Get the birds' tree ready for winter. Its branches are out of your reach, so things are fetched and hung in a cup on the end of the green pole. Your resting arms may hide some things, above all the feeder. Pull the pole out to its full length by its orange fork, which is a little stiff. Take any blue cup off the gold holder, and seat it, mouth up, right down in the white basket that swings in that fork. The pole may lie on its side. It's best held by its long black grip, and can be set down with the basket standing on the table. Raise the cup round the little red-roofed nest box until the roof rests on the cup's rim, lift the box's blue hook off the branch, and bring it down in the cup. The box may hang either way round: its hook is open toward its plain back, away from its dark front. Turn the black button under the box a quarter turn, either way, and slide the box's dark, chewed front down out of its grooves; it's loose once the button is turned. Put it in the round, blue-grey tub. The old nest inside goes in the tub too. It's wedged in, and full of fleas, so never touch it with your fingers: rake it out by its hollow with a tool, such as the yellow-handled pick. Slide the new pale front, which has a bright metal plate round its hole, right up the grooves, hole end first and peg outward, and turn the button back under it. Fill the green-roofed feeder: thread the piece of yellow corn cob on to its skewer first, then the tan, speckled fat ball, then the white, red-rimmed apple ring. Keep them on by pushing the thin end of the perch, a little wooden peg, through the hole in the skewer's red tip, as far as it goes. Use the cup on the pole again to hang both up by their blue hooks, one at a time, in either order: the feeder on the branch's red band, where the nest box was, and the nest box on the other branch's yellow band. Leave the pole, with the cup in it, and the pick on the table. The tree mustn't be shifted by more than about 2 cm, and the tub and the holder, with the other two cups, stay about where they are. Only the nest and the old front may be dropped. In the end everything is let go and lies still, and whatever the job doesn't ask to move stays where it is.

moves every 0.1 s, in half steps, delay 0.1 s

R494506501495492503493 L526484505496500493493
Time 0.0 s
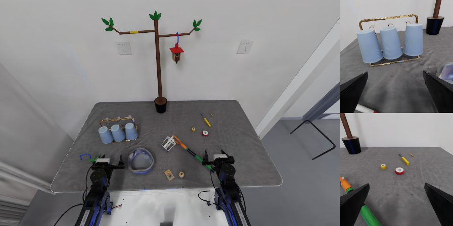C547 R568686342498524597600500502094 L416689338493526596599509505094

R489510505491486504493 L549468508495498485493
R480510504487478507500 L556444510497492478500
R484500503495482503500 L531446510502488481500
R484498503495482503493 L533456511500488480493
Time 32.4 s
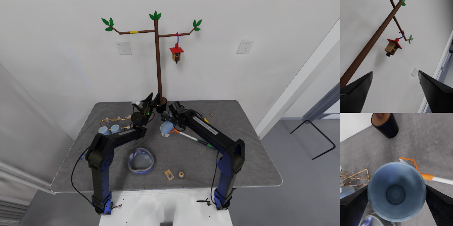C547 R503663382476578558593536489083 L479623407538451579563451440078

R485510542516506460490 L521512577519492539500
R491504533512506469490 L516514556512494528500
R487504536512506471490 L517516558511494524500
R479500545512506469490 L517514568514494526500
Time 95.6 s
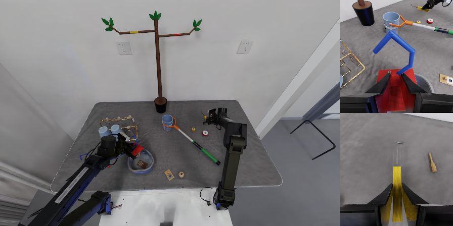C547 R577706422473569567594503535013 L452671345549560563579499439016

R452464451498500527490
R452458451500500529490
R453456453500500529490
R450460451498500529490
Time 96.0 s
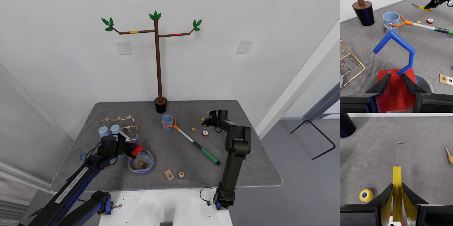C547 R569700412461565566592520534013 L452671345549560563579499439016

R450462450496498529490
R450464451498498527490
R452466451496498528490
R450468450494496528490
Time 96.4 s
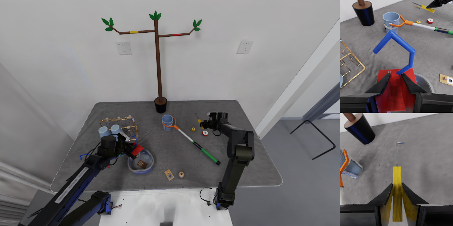C547 R559694402450558564586537534013 L452671345549560563579499439016

R455470453493496526490
R452472451491496526490
R452472447491496526490
R455474453493494524490
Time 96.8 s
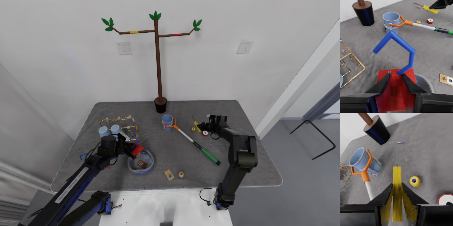C547 R551690393439552559578554533014 L452671345549560563579499439016

R455474453491494524490
R452474447490494527490
R454476451491494523490
R457476452489492523490
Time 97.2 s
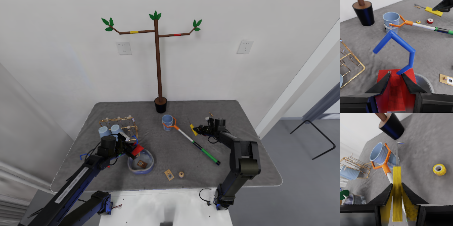C547 R542686383429545553567568531014 L452671345549560563579499439016

R454476449487492523490
R457478452489492523490
R454478451486492521490
R454476449484492522490
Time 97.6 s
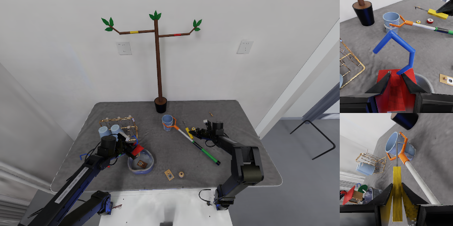C547 R533683374420539546554579528014 L452671345549560563579499439016

R457478452486492519490
R457478452486490519490
R454478449484488520490
R459480452485490518490
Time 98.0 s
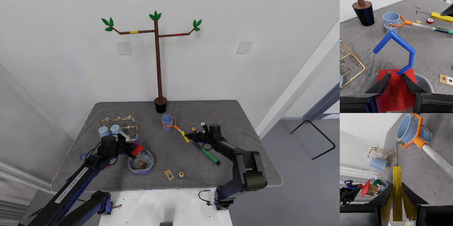C547 R525680364413533537542588521014 L452671345549560563579499439016

R459480452483490518490
R454480449482488518490
R460480456485488516490
R459482454485488514490
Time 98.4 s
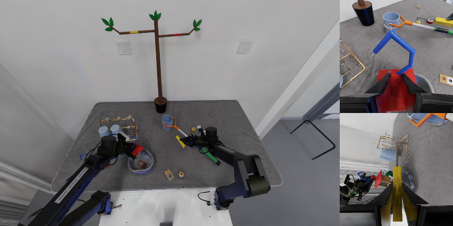C547 R516677354407526526530594513013 L452671345549560563579499439016

R456482448481486514490
R462484455483488514490
R462484455483488514490
R456484450481486514490
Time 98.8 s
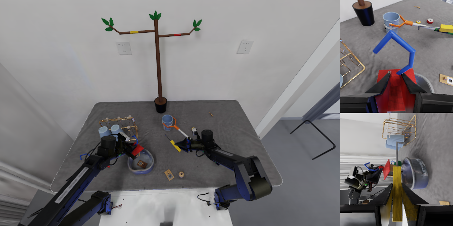C547 R509675346404521516522597504013 L452671345549560563579499439016

R462486455484488512490
R462488455484488512490
R456490450480486513490
R462492459484488510490
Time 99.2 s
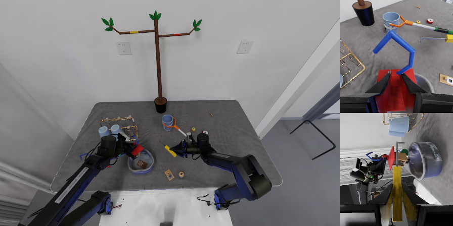C547 R500674336401514503514599491013 L452671345549560563579499439016

R460492460483488508490
R455496453479484509490
R465496461483486506490
R468494468485490505490
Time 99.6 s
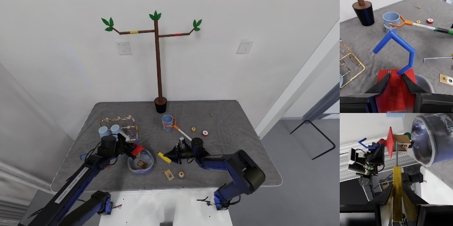C547 R492674327401509490511597479013 L452671345549560563579499439016

R466494468487490507490
R466496468487490507490
R474494477489494506490
R485494489495498503490
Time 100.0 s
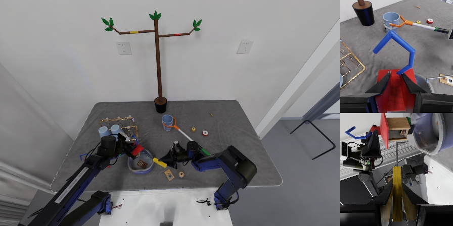C547 R486675320402505481511595470013 L452671345549560563579499439016

R486494503
R484496512
R483498514
R484498512500502502490
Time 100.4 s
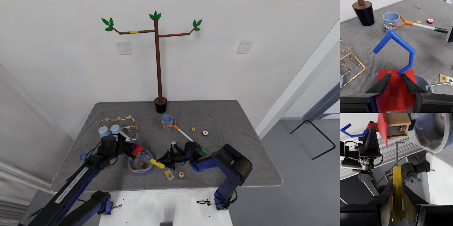C547 R483675320402504479511594468013 L452671345549560563579499439016

R484496512
R484494512
R486494511
R492494508
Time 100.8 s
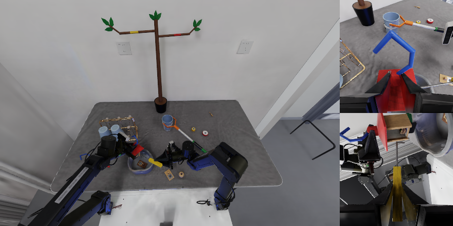C547 R481675321402504479510594467013 L452671345549560563579499439016

R495494505
R497494505
R499496504
R499496504
R499496504
R499496504
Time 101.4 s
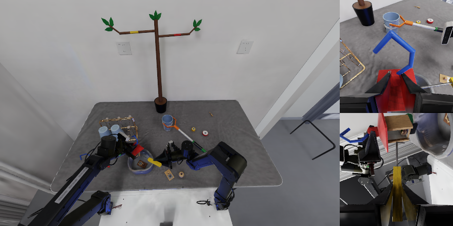C547 R480675322402503480510594468013 L452671345549560563579499439016

hold
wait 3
R483502508495500505490
R467504516492502510490
R463502518492502508490
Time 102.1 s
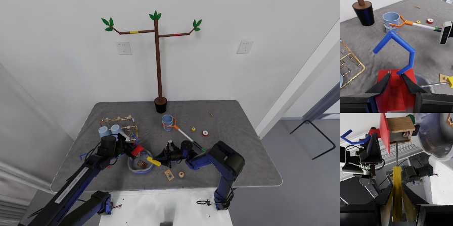C547 R478675323402501480508594467013 L452671345549560563579499439016

R466496522495502505490
R468498521
R468504521
R478514511
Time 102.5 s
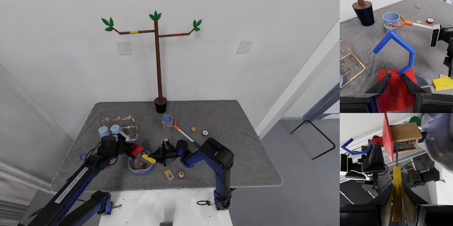C547 R471675327402497481504594466013 L452671345549560563579499439016

R488524503
R495528495
R498524492
R509516486
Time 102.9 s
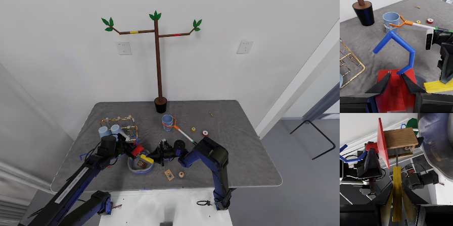C547 R469678327402498481505594465013 L452671345549560563579499439016

R520508481
R526506480
R528506479
R528510478 L495502503
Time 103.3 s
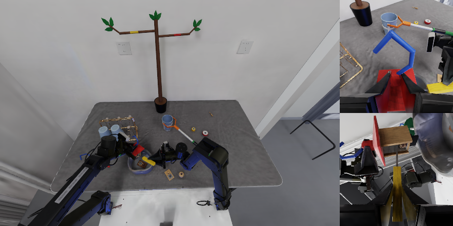C547 R472680325402498482504594465013 L453671344551559562578497438016

R524510478 L493502504501496504490
R518510480 L493502504501496504490
R513510485 L495500503
R513510485497496497490 L495500503
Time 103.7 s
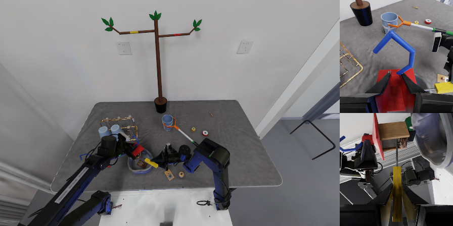C547 R475680322402497483503594466013 L453671345551559562579498438016

R513512483495496497490 L495500503
R515514482495496497490 L495500503
R515510486 L507498494
R512508489 L513498493499506494490
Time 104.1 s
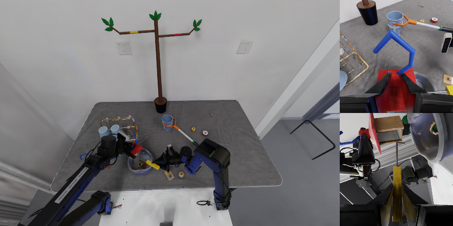C547 R477681320402498482504594465013 L450671346546560565581501442016

R507506492 L511500494499504496490
R503504497 L507500494
R503504497
R502504498
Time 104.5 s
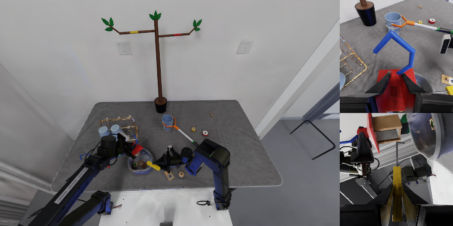C547 R478682319402498482504594465014 L451671345548560565580501440016

hold
hold
hold
hold
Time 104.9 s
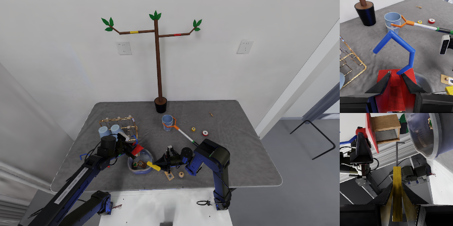C547 R478682319402498481505593464014 L451671345548560564580500440016

hold
R508496507511498494490 L502472489489498494490
R513492513522496489490 L502444479477496491490
R511494514526496488490 L503440475473496490490
R514500515530494485490 L505448474465496489490
R516500519535494482490 L505450476458492487490
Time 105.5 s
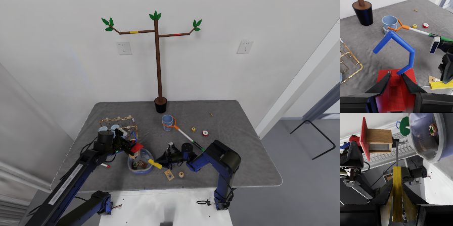C547 R480680321402505480510596476014 L453661343551564558581489442016

R519502522541494481490 L514454489456492485490
R521508520540492479490 L520468498456492485490
R522514518538492479490 L526484509454492486490
R522516518541492481490 L530490514455492483490
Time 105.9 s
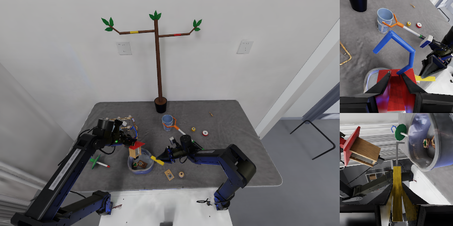C547 R484679326404521479522598499014 L456652343554572544581468451016

R523520520541492481490 L533494521455492483490
R522518524543492480490 L534496523455492483490
R522518524543492480490 L537500527456492485490
R521520522543492480490 L539502528456492485490
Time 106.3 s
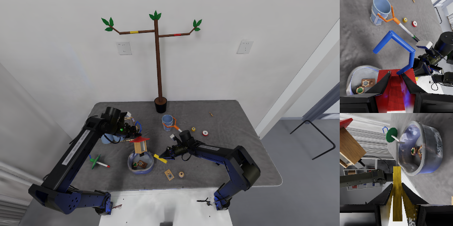C547 R487682330409537482532592524014 L462650349560575528579449467016

R524520523543494482490 L542508534455492483490
R524520525543494482490 L545512535455492483490
R520516524541494483490 L547522539456494485490
R517514523537492484490 L548528543460494486490
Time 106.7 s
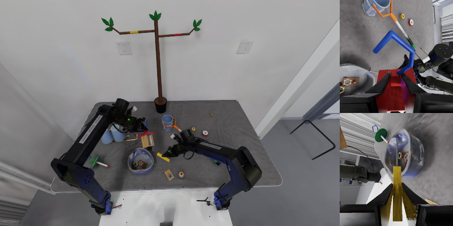C547 R492686334414550490540579547014 L470652358566574512575435486016

R514510517530494487490 L538524533467496489490
R514510517526494488490 L536528533473496490490
R514510517526496488490 L539532537474496491490
R514512517526496488490 L542542544474496491490
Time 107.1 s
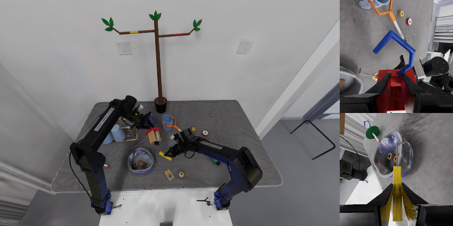C547 R494689337419558496544566561014 L477657366571570501570429501016

R509508512519496492490 L529532529480498494490
R511510512519496492490 L528530527480498494490
R513512513522496489490 L536532535480498492490
R514516515526496488490 L542546542476498491490
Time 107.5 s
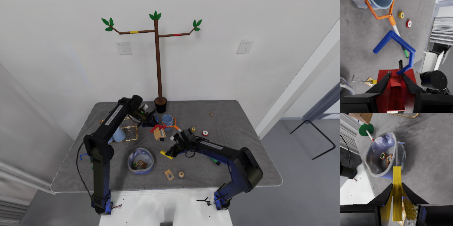C547 R496691340422563502546555570014 L484663374574567496567427510016

R509510512521496491490 L528538527478498495490
R512516518526496490490 L511518506487498497490
R515522523534494486490 L503502493491500498490
R521532528541494483490 L501500494
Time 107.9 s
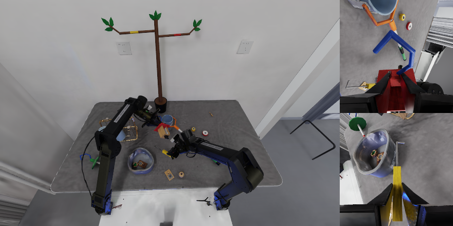C547 R499694342427567510548541578014 L488669379576564491565426518016

R519536531543492482490 L501500494
R519540531543492482490 L501506494
R517542531543492482490 L499508494
R509524521528494488490 L499506496
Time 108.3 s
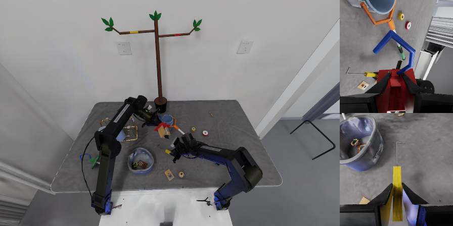C547 R503702347434571524548515587014 L488668379576564491564426518016

R503522516519496494490 L500504498
R500524510514498497490
R502532508511498495490
R500522508510498498490
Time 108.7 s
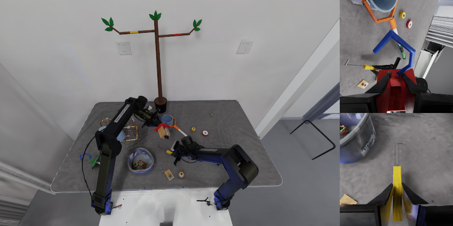C547 R505709349437571530546503589014 L488669379576564489564426519016

R500514508508498498490
R499512504
R499512504
R498514502
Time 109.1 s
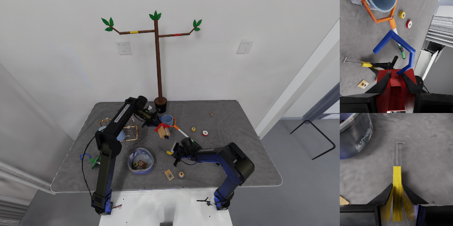C547 R505712350437571532546500589014 L488669379576564489564426519016

R498512502
R498512502
R498506502
hold
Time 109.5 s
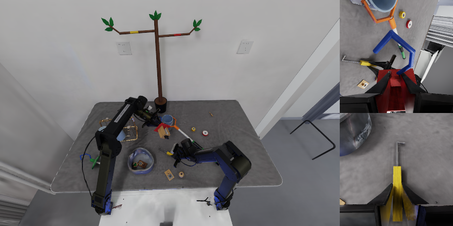C547 R505715349437571532546500589014 L488669379576564489564426519016

R498498502
hold
hold
R498500502500500500521
R498500500500500500521
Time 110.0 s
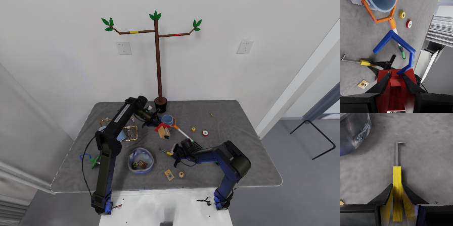C547 R505715350437571533546499589015 L488669379576564489564426519016

R498498500500500502517
hold
hold
hold
